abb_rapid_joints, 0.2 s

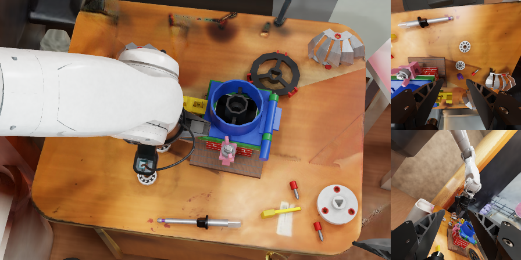R joints -34 -17 -46 -92 -43 -50 -75, 204 -189 215, 37 93 8, 69 -33 64, 51. L joints -3 -71 44 -89 33 -14 -38, 443 55 114, 26 -5 -96, 23 97 1, 50. Camera 95 19 924, 39 -1 -92, -2 -100 0
T_ROB_R: MoveAbsJ [-34.4,-16.6,-45.9,-91.6,-43.3,-49.8,-74.8], vmax, fine, tool0;
T_ROB_R: g_MoveTo 51.0;
T_ROB_L: MoveAbsJ [-2.7,-70.7,43.7,-88.8,33.3,-13.8,-37.8], vmax, fine, tool0;
T_ROB_L: g_MoveTo 50.1;

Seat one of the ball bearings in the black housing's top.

T_ROB_L: MoveAbsJ [-1.4,-70.0,44.5,-88.0,34.2,-13.5,-36.2], vmax, fine, tool0;
T_ROB_L: g_MoveTo 50.4;
